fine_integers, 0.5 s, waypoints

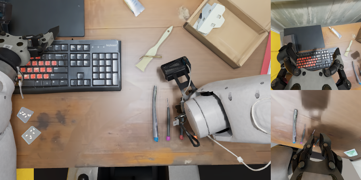R 272 -147 56, 6 4 -100, 39 -92 -1, 16. L 450 240 207, 78 -14 -61, -16 -99 3, 121. Camera 290 -6 858, 1 1 -100, 1 -100 -1
27162,-14721,5630,-30516,-6249,-1037,1630,44988,23976,20685,27292,-1999,13445,12060

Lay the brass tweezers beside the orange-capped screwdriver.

34276,-10649,5689,-27380,-14977,-492,1571,44988,23976,20685,27292,-1999,13445,12060
